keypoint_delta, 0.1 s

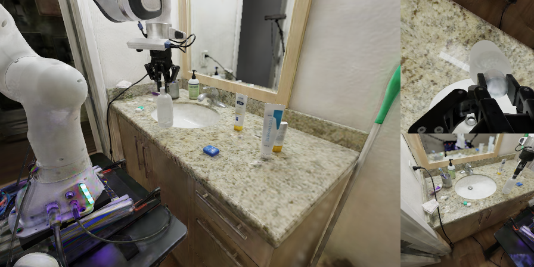R -138 191 749, -1 100 1, -92 -1 39, 30. Camera 386, 0 45 89, 100 -1 0

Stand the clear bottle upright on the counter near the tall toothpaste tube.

R530492458474499510529500485
